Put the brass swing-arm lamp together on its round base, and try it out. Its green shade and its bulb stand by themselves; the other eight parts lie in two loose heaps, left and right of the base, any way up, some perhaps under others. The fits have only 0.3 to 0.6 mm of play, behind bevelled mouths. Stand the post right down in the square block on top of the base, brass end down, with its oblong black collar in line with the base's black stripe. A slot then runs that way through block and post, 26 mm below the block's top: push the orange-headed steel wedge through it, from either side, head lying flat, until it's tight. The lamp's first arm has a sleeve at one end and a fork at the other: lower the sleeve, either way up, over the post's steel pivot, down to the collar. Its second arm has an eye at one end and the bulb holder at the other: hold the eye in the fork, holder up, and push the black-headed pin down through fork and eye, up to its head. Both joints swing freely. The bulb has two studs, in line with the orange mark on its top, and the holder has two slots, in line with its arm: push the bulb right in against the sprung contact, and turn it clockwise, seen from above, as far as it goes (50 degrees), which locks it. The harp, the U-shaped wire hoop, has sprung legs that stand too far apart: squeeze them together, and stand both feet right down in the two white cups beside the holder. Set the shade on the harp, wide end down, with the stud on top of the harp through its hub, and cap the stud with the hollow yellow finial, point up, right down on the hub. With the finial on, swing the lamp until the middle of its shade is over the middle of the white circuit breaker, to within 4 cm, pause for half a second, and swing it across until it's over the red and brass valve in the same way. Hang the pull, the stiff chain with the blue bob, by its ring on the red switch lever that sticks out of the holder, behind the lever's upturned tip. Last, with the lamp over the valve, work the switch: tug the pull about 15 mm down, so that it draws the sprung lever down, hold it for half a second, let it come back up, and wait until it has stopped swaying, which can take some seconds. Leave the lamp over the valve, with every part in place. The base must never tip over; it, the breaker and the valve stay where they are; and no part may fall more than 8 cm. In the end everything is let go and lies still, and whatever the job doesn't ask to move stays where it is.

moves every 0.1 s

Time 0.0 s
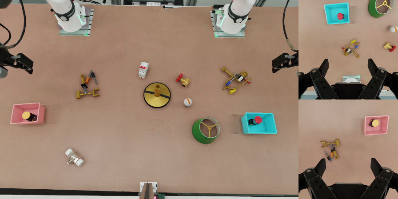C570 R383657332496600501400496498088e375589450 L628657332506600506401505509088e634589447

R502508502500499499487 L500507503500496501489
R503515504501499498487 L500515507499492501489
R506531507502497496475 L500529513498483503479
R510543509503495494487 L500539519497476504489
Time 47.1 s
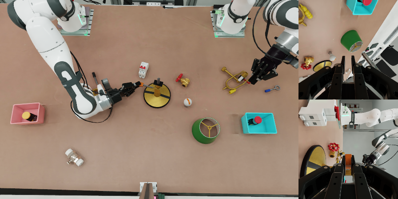C570 R490731356588500548500400501013e392645398 L619698342454572448520451415014e634586470

L425446528498501499488
L423450533498500499494
L422458535500498500489
L422466535502496500494
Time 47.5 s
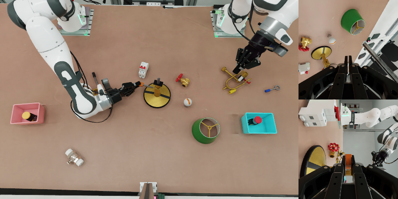C570 R490731357588500548500400501013e392645398 L593684348454572448520451415002e631587485

L421476534506492502495
L421484532509488503500
L420494529512483504500
L419501525514480505500
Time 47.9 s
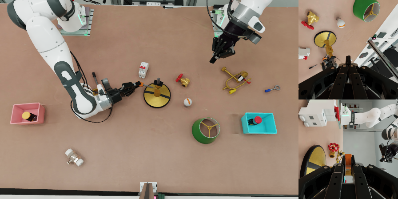C570 R490731357588500548500400501013e392645398 L567680358458576450533462414000e625590492

L422513520516477505500
L425524515517475505500
L434537508517475505500
L439545504517476505500
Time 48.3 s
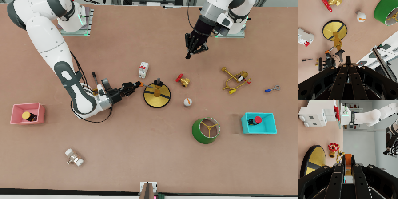C570 R490731357588500548500400501013e392645398 L543687366467582454555478420000e614592491

L449548500515478506500
L455548497513480506500
L461550496511483505500
L464553497510484504500e450522476
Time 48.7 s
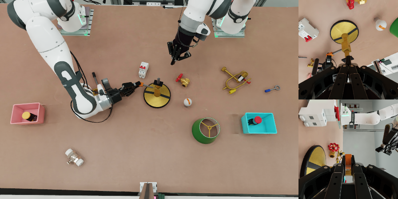C570 R490731357588500548500400501013e392645398 L529702367472587459571491431000e602594480

L467563496509485503500e438534484
L469573495508484502500
L477581493506486499500
L484586490503488496500
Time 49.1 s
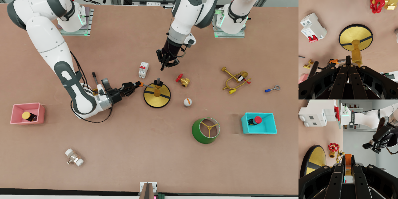C570 R490731357588500548500400501013e392645398 L518723369472590466581503441000e586604473

L490579487501491495500e431564504
L492570486500493496500e441561505
L493557485499496497500
L493548485499498498500
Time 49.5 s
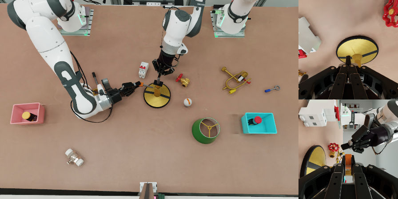C570 R490731357588500548500400501013e392645398 L516739367477591465585501447000e574615473

L494538485
L496530485
L497523486
L498520488e485523498
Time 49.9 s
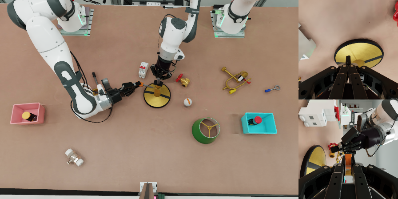C570 R490731357588500548500400501013e392645398 L514746364477591465585501448000e569622470

L500516492e488519501
L501513494
L503510495
L503508496
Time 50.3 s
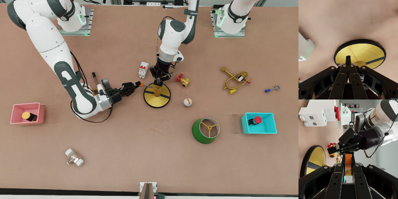C570 R490731357588500548500400501013e392645398 L513748363477591465585501448000e567624470

L504507496
L504507496
L504507496
L503505496
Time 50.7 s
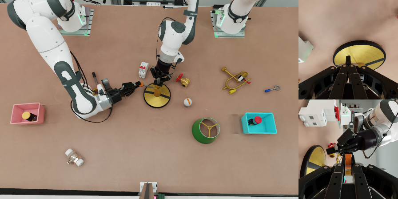C570 R490731357588500548500400501013e392645398 L514749363477591465585501447000e566625470

L501503497
hold
hold
L500498503
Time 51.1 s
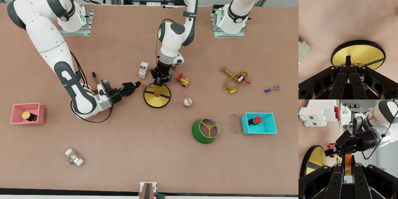C570 R490731357588500548500400501013e392645398 L514750361478591464585500447000e565627470

L501498503
L501498503
L502499503
L502499502
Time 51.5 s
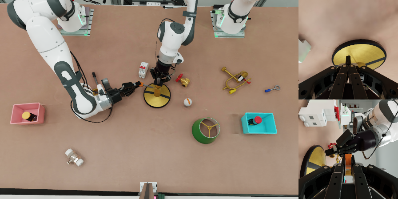C570 R490731357588500548500400501013e392645398 L513750362477591464585500447000e565627471

L503500502
L503500502
L503500502
L502499502
L501499502
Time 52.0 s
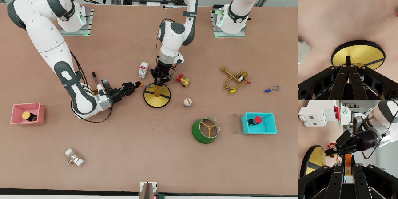C570 R490731357588500548500400501013e392645398 L514750362478591464585500447000e565627471

L500498502
L499498502
L499498502
L500498501
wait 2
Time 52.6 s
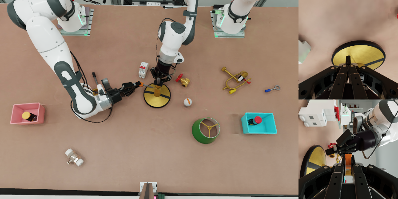C570 R490731357588500548500400501013e392645398 L514750362477591464585500447000e566627471

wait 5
L500503499
L500505499
L500508499
L499510499
